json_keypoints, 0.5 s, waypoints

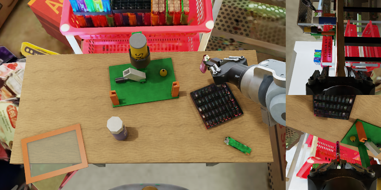R 470 -175 695, 61 35 -71, -49 87 1, 9. L 151 377 525, 87 -50 0, 0 -1 -100, 40. Camera 136 -29 1364, 34 4 -94, -1 -100 -4
{"right": {"points": [396.2, -217.5, 780.2, 476.9, -188.0, 695.3, 462.4, -162.5, 695.4]}, "left": {"points": [46.5, 436.2, 524.5, 150.5, 376.2, 494.6, 150.8, 376.8, 554.8]}}

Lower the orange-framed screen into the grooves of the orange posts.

{"right": {"points": [395.8, -217.5, 780.1, 474.2, -183.9, 695.1, 464.3, -166.5, 695.3]}, "left": {"points": [48.1, 436.5, 521.4, 152.3, 376.9, 491.7, 152.4, 377.3, 551.7]}}
